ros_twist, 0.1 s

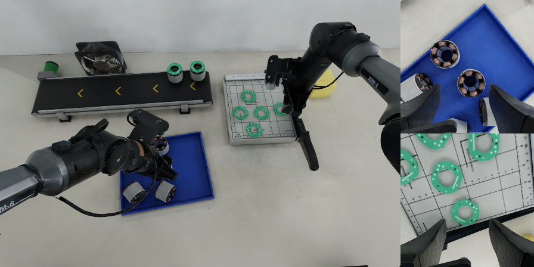R 461 -239 45, 5 5 -100, 96 -28 4, 52. L 303 108 42, 27 -19 -94, -54 -84 1, 60. Camera 89 9 589, 46 -2 -89, -4 -100 0

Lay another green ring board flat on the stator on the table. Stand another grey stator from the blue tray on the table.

right_twist: {linear: {x: 0.000, y: 0.000, z: 0.000}, angular: {x: 0.00, y: 0.00, z: 0.00}}
right_gripper: {position: 0.053}
left_twist: {linear: {x: -0.029, y: 0.000, z: -0.003}, angular: {x: 0.02, y: 0.01, z: -0.03}}
left_gripper: {position: 0.061}
